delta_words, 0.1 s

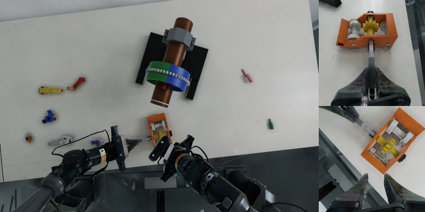R 35 592 -155, -23 97 -3, 58 16 80, 31. L -108 645 -131, 67 73 13, 24 -4 -97, 12. Camera 696, -1 100 2, 100 1 0

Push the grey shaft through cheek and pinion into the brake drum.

R right 1 down 1 tipnear 5 cw 12 tipleft 1 open 1 L right 0 tipaway 0 close 12
